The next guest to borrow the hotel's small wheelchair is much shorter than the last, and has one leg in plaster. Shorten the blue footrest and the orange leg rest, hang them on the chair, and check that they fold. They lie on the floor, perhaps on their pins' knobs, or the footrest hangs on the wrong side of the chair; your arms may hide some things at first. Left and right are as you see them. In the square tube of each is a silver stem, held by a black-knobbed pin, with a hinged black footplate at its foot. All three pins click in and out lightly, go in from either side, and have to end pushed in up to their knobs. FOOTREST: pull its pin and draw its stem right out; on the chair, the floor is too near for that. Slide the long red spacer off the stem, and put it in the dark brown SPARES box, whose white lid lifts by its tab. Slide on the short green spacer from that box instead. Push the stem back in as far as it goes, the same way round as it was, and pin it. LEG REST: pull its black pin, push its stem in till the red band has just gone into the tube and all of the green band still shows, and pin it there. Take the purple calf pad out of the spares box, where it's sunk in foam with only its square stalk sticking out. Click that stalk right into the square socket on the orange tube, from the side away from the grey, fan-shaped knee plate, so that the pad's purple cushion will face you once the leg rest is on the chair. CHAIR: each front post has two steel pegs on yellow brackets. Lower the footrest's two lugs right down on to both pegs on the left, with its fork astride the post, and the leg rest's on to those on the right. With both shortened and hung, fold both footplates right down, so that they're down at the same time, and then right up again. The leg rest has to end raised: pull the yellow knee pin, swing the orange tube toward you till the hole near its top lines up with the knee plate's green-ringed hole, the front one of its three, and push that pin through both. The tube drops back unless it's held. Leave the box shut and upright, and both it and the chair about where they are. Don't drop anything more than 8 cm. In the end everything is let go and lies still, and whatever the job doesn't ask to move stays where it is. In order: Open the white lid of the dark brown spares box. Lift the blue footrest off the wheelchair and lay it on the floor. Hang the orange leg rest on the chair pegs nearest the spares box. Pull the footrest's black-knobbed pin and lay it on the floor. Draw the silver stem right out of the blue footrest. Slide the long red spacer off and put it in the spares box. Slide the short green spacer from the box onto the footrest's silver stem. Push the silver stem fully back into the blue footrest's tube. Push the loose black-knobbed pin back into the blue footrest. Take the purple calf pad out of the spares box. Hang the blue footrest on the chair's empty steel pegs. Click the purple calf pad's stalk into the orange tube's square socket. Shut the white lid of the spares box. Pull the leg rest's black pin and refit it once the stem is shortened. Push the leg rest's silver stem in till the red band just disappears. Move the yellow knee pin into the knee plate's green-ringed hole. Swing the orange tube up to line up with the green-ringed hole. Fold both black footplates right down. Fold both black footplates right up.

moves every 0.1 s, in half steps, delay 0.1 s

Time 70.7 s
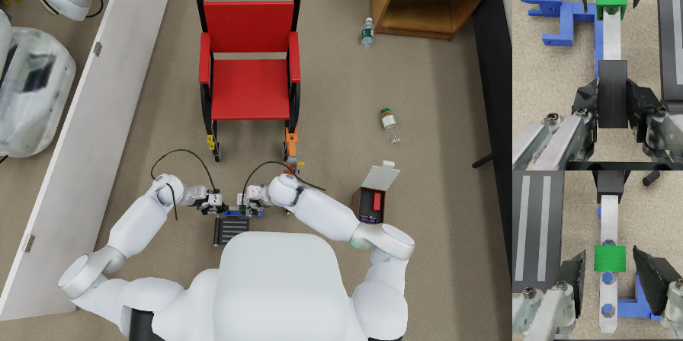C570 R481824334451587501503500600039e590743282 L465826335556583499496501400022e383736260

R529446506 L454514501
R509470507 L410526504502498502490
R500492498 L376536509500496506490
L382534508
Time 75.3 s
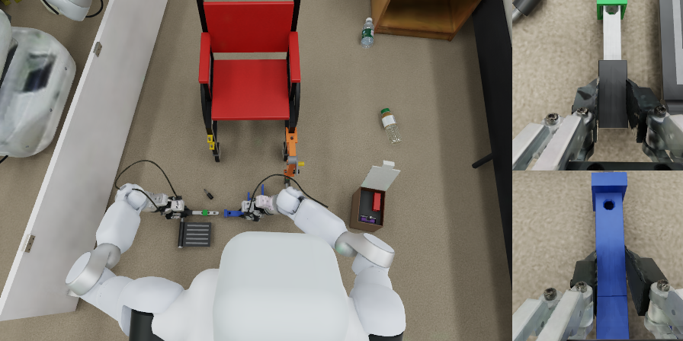C570 R476854336435576502503500600022e577752276 L425855338553585501498502400022e386739263

R496498502
R496498502
R496498502
R496498502
R496498502
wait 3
L514492499500500502490
L526484498502500506490
L528488498
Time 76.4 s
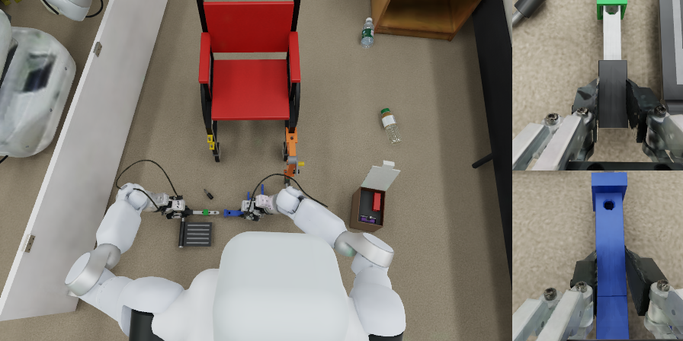C570 R476854337435576502503500600022e577752277 L426854338552585501498503400022e386739263

L522496494
L518500495
L522502494
L526502496
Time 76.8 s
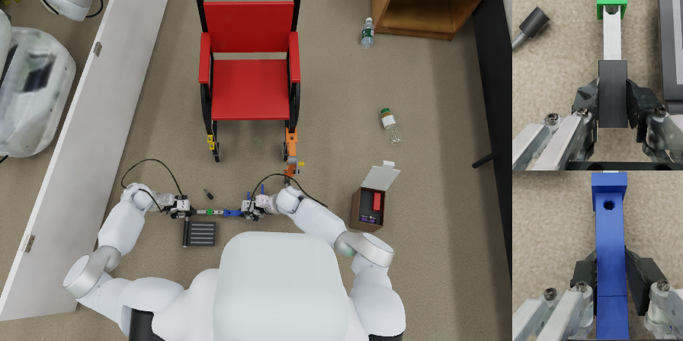C570 R476853337435576502503500600022e577752277 L430852338551586502498504400022e385739261

L526504494
L542502495
L556502494
L562502496
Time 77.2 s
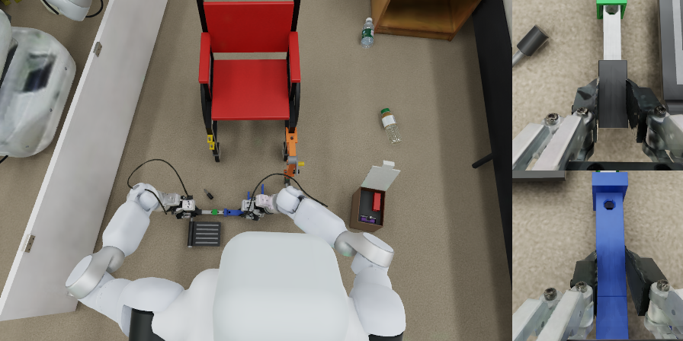C570 R476853337435576502503500600022e577752277 L436853338551586502498504400022e387740261

L562502496
L564502493
L564500493
L548500495
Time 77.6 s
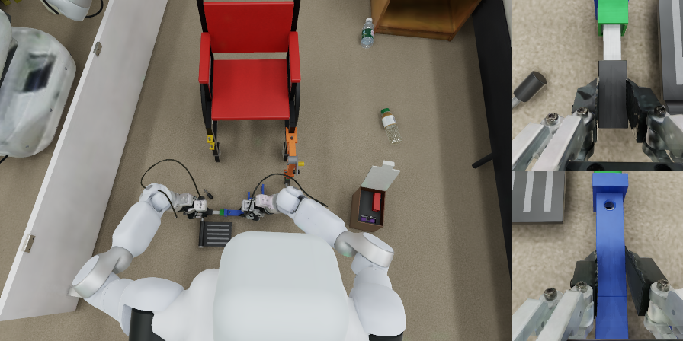C570 R476853337435576502503500600022e577752277 L446853338551586502498504400022e389742261

L536500495
L526500496
L524500496
L518500497
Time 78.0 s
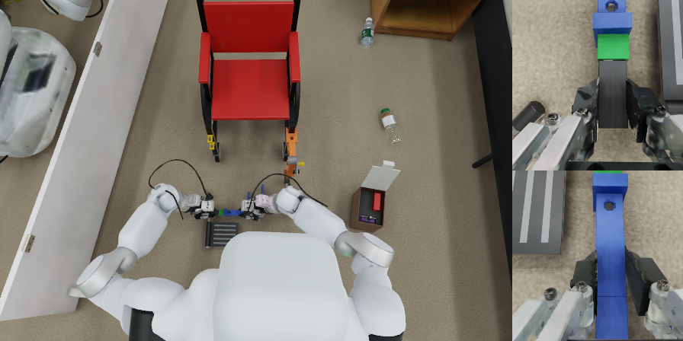C570 R476853337435576502503500600022e577752277 L453853338551586502498504400022e391744261

L516500497
L514500497
L514500497
L512500497
L512500497
L512500497
L512500497
L512500497
L512500497
L512498497
L512498497
L512500497
L512500497
L512498497
L512498497500500498521
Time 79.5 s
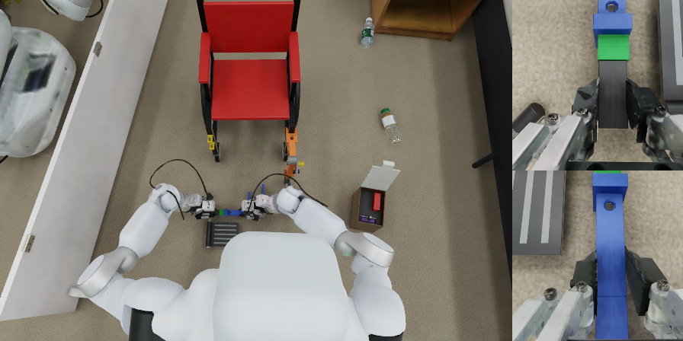C570 R476854337435576502503500600022e577752277 L454853338550586502498504400022e391744261

L512500497500500498521
L512500495500500498518
R506500504 L496504494498500502507
R506500504 L492504495
